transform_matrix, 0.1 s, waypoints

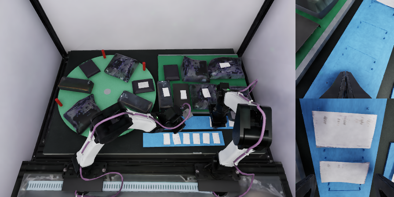R 252 -326 24, -1 0 -100, -100 -3 1, 67. L 250 -168 16, 34 -64 -69, -88 -47 0, 0. Camera -166 -7 965, 51 2 -86, 2 -100 -2
right matrix: 0.029 -1.000 -0.013 0.252 -1.000 -0.029 0.003 -0.326 -0.003 0.013 -1.000 0.024; gripper: 0.067
left matrix: 0.326 -0.881 0.344 0.250 -0.606 -0.474 -0.638 -0.168 0.725 0.000 -0.689 0.016; gripper: 0.000

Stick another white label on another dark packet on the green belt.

right matrix: 0.033 -0.999 -0.010 0.253 -0.999 -0.033 -0.008 -0.326 0.007 0.010 -1.000 0.020; gripper: 0.066
left matrix: 0.342 -0.878 0.336 0.247 -0.636 -0.479 -0.605 -0.162 0.692 -0.007 -0.722 0.006
